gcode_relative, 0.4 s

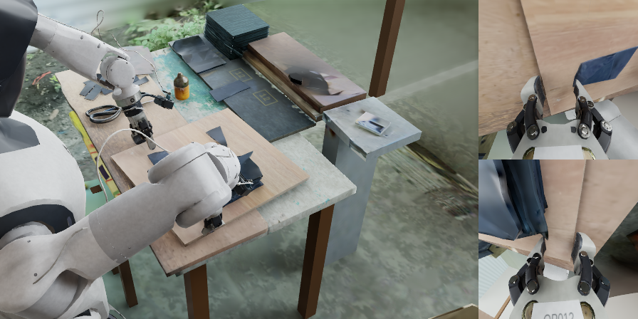R 410 -5 24, 3 28 -96, 9 -96 -28, 52. L 406 361 21, 17 -29 -94, 6 -95 30, 58. Camera 25 -836 1035, 38 65 -66, 86 -50 0

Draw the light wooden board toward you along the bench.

T1 G91 G1 X-6.3 Y0.5 Z0.0 A-0.2 B0.3 C0.0 S50.2
T2 G91 G1 X-5.9 Y0.4 Z0.4 A0.0 B0.0 C0.0 S56.0
